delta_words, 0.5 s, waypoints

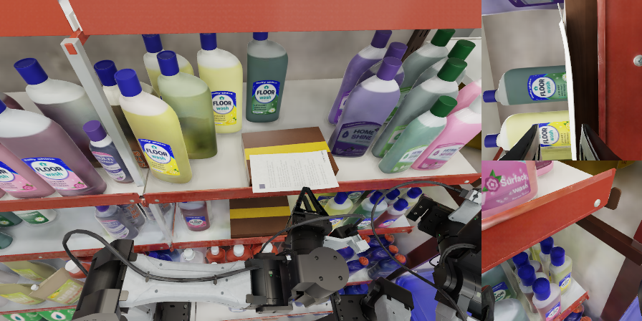R 490 501 264, 51 35 79, 84 -2 -54, 97. L 143 443 257, 13 0 99, -5 100 0, 29. Camera 821, 1 78 62, 100 -2 0

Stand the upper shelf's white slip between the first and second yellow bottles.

R left 6 up 5 away 3 tipaway 1 ccw 2 open 1 L left 12 up 14 near 3 ccw 1 tipright 3 open 1
